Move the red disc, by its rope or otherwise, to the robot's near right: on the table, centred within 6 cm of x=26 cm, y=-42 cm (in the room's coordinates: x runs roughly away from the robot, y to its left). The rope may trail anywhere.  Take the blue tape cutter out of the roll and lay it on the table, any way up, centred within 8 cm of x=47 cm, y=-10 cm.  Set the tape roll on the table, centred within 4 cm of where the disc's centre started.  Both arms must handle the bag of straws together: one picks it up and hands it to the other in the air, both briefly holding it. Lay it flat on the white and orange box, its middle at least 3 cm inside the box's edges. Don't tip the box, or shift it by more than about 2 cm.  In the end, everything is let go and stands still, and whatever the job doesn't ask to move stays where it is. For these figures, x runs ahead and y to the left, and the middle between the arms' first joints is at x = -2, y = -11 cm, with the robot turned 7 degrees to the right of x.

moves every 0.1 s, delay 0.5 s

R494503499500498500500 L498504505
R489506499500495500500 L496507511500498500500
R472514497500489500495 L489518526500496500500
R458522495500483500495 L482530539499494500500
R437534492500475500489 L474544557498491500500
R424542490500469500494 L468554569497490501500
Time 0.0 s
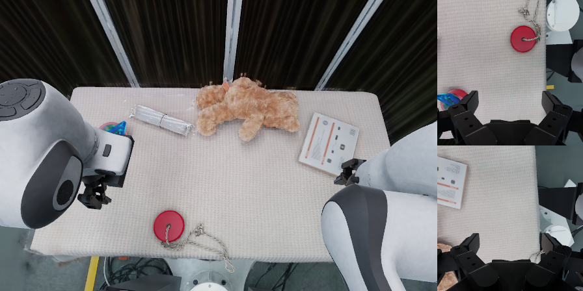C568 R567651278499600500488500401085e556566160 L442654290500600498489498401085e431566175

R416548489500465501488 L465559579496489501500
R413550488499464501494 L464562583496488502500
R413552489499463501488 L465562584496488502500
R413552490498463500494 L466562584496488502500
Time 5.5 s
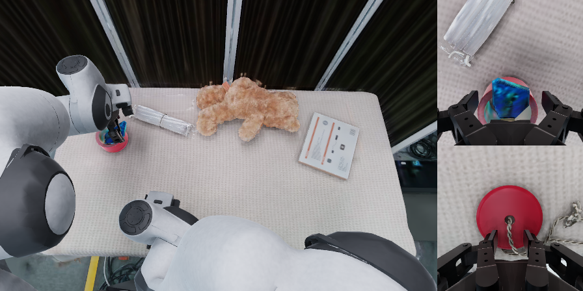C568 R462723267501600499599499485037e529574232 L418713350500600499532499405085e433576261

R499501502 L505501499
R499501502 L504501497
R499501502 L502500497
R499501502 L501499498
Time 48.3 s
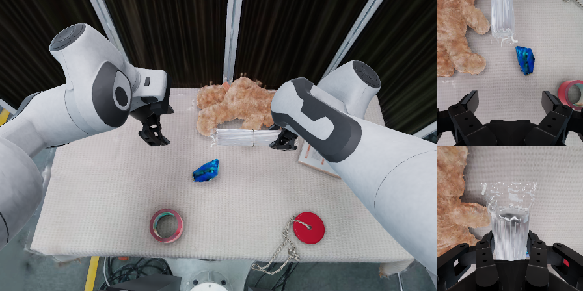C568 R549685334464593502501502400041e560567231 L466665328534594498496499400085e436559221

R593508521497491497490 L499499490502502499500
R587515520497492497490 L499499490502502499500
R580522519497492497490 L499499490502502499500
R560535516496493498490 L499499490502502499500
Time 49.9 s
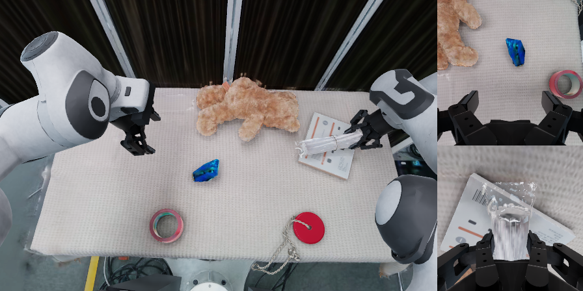C568 R613716344465594493518499402041e584595258 L462663322534594498494500400085e434558213

R503502505 L502501503
R503502505 L502501503
R502502504 L502501503
R502502504 L502501503
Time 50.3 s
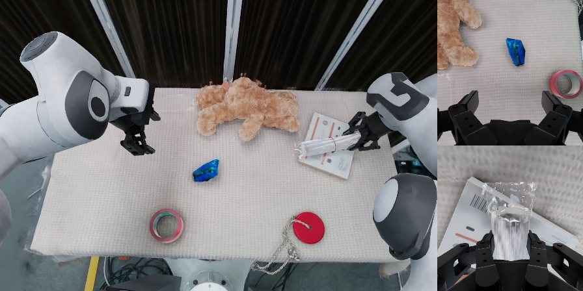C568 R614718345466594493518499402041e585597259 L461663323534594498494501400085e434558213

R502502503 L502501503
R502502503 L502502503
R502502502 L502502503
R502502502 L502502503
R502501502 L502502502
R502501502 L502502502
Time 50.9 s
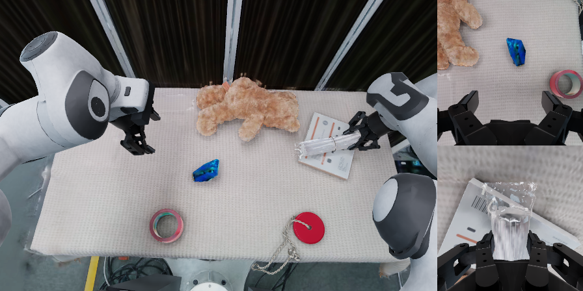C568 R614718345466594493518500402041e585597259 L461663323534594499494501400085e434558213

R501501502 L502502502
R501501502 L502502502
R501501502 L501502502
R501501502 L501502502
R501501502 L501502502
R501501502500499499540 L501502502
R501500501500499499540 L501502502
R501500501500500499540 L501501502
R501500500500500499536 L501501502
R503495500500500499523 L501500502
R504490500500500499510 L501499502
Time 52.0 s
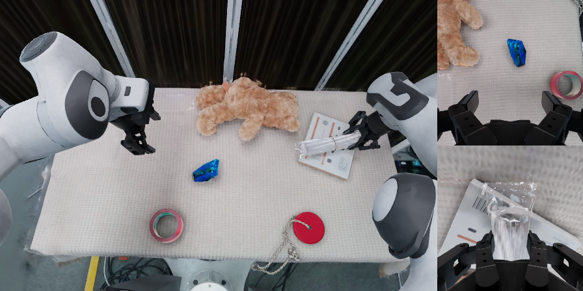C568 R614719346466594494518500402041e585597260 L462663323535594499495501400085e434558214

R510475501 L501498502
R515461500 L501498502
R518447498 L501498502
R521439496 L501498502
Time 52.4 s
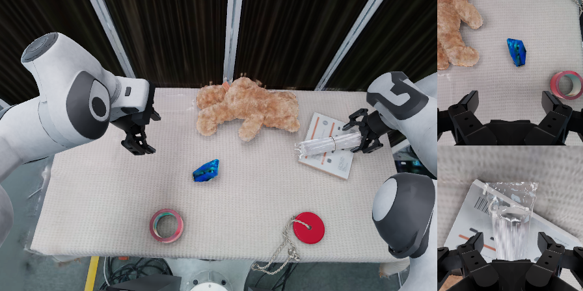C568 R614718346466594494518500402080e585597260 L462664323535594499494501400085e434558214

R519442494 L501498502
R516450493497500499500 L501498501
R511465492496500498500
R508477491496500498500
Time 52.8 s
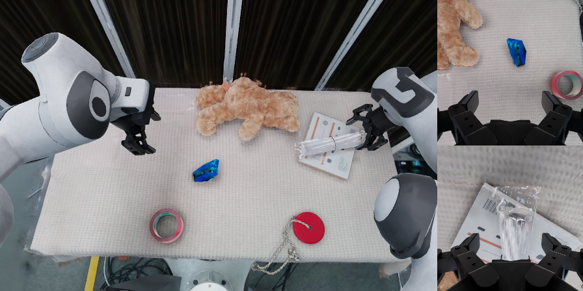C568 R617712349466594496518502402085e586596259 L462664323535594499494501400085e434558214

R504488491496501498500
R502494490495501498500
R501495490495501498500
R501495490496501498500
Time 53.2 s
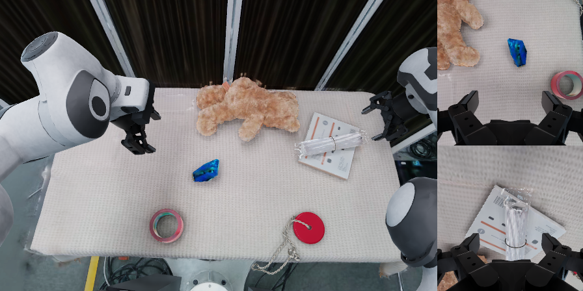C568 R623696350465593497519504402085e587593256 L462663323535594499494501400085e434558214

R502495491496501497500
R502496491496501497500
R502496491496501497500
R502496492496501497500
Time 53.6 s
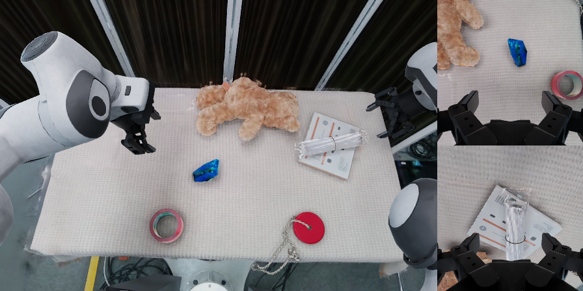C568 R623694350464593496520504402085e587593255 L462663323535594499494501400085e434558214

R502495492496501497500
R502495492496501497500
R501495492496502498500
R501496492496502498500
R501496492496501498500
R501496492496501498500
R501496492496501498500
R501496492496501498500
R501496492496501498500
R501496492496501498500
